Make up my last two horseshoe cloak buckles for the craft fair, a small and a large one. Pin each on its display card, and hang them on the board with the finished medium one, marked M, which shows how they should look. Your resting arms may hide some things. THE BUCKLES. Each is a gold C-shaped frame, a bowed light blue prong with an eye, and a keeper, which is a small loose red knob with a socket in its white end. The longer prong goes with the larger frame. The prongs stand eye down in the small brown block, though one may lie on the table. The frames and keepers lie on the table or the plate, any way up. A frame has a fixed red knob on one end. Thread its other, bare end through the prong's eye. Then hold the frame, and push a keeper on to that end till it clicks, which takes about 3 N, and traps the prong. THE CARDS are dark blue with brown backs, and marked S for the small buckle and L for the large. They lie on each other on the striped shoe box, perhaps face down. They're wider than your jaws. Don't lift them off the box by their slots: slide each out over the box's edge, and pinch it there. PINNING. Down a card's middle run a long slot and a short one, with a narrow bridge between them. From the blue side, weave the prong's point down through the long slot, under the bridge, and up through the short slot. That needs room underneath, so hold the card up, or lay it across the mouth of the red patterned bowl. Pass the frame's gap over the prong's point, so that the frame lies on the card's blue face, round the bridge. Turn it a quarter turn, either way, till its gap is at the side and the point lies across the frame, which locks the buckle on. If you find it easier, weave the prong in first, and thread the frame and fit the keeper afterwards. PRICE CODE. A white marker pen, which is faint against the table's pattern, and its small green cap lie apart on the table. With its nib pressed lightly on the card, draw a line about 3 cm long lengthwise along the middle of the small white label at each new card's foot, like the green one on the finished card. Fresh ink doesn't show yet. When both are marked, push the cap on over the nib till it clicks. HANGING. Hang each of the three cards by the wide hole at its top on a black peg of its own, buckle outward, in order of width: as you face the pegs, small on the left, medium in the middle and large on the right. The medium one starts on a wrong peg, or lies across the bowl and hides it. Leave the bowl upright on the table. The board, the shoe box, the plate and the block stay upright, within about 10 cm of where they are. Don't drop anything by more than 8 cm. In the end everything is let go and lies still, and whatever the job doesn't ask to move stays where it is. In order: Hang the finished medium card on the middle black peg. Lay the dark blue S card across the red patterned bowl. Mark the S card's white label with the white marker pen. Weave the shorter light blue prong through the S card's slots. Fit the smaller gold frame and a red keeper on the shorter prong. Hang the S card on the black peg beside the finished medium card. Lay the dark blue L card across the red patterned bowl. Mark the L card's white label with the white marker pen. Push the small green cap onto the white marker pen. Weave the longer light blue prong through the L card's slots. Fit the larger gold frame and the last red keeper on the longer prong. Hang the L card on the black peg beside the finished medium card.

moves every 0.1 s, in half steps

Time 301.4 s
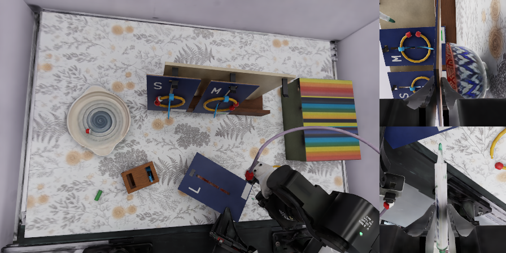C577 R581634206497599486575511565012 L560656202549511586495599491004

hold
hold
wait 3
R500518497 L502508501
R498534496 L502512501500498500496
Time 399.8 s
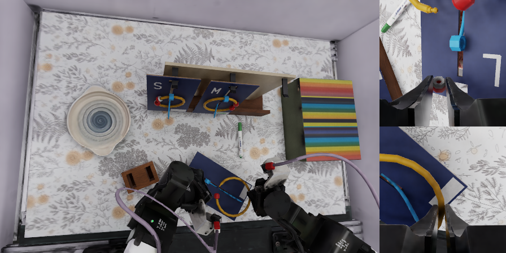C577 R574651217487591540598506517007 L538652229578563506459558429014

R498494506
R499496502
R501494498
R500494497
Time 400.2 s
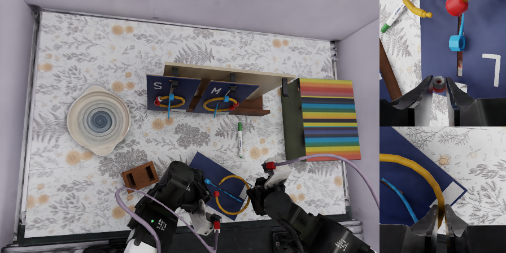C577 R574651218487590542598507516007 L537652229578563505459557429014

R500494497
hold
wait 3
R502508494499504502494 L504504498
R502514491500508503494 L508508496500502500490
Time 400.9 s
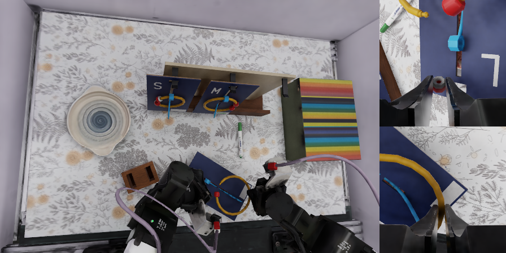C577 R574651218486590542598507516007 L537652228577563505458557429014

R502520487502514507494 L511512496
R501522488504518508494 L514512498501502498490
R499520494507520510494 L516508502
R496516499509522512494 L518506503504502498490
